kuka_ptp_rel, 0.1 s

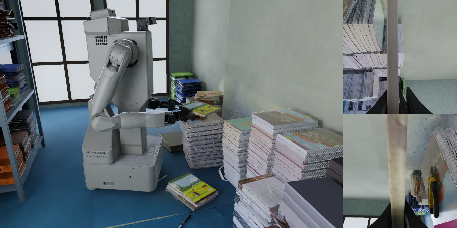R joints 23 -9 17 114 -89 -31 2, 414 32 554, 64 77 0, 1 -1 -100, 13. L joints -48 1 -5 -124 84 9 16, 335 133 555, 97 -24 3, -3 0 100, 20. Camera 447 -1693 1159, -9 93 -34, 99 10 0

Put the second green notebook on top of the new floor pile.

R: PTP_REL {A1 0.01, A2 -0.01, A3 -0.02, A4 -0.15, A5 -0.07, A6 0.11, A7 0.22}
R: GRIP(0.0)
L: PTP_REL {A1 0.10, A2 0.73, A3 -0.47, A4 0.16, A5 0.82, A6 -1.15, A7 -0.13}
L: GRIP(61.7)
